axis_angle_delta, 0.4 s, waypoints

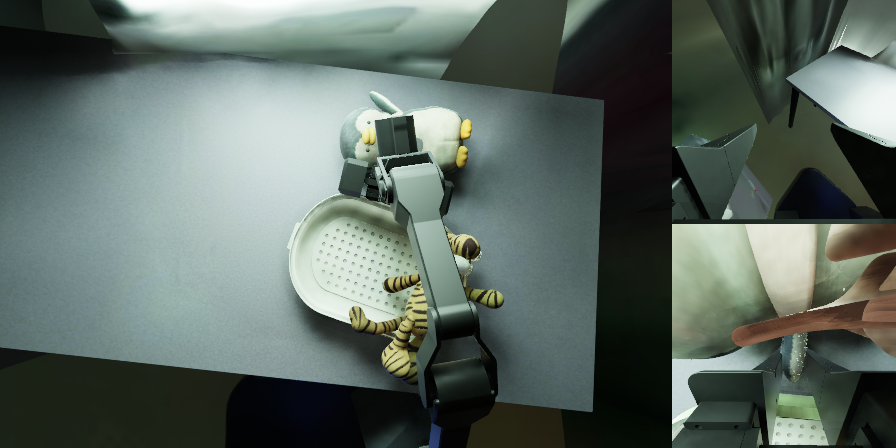R 394 -547 22, 11 -18 -98, -84 -54 1, 18. L 356 246 280, 77 -2 -64, -3 -100 0, 86. Camera 360 -332 852, 7 -11 -99, -69 -72 4

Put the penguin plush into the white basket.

right position: -1.4 -0.6 9.0; rotation: 0.34 -0.80 -0.50 1.1; gripper: 0.0
left position: 0.0 0.0 0.0
